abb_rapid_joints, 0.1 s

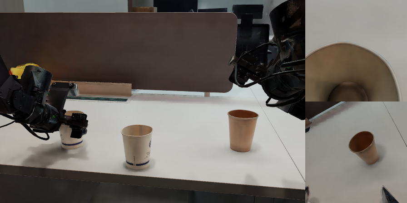R joints 30 43 32 -15 18 39, 281 -198 189, 88 17 -45, -6 -89 -45, 75. L joints -6 92 29 31 3 3, 396 244 45, 82 -16 -55, -19 -98 0, 67. Camera -325 -90 339, 95 16 -27, 16 -99 0
T_ROB_R: MoveAbsJ [30.5,43.1,32.3,-15.3,18.3,38.9], vmax, fine, tool0;
T_ROB_R: g_MoveTo 74.6;
T_ROB_L: MoveAbsJ [-6.0,91.7,29.2,31.3,3.4,3.2], vmax, fine, tool0;
T_ROB_L: g_MoveTo 67.5;

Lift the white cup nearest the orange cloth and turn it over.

T_ROB_R: g_MoveTo 73.8;
T_ROB_L: MoveAbsJ [-6.2,91.6,29.2,32.3,3.1,3.2], vmax, fine, tool0;
T_ROB_L: g_MoveTo 62.2;
